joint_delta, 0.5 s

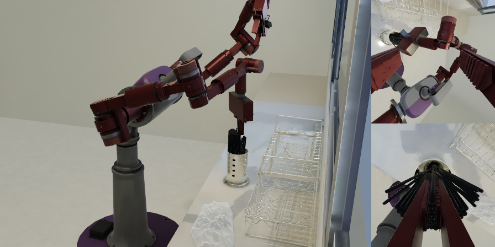R joints 64 92 5 -72 105 97 39, 554 11 240, 4 4 -100, 61 -79 -1, 6. L joints -90 59 -12 -66 -147 92 -63, 561 169 622, 0 -77 -64, 0 -64 77, 71. Base. Camera 985 -1720 923, -35 87 -34, 93 37 0

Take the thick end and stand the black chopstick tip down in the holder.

R498500498498499498501515 L500500500500500500500501 B500500500
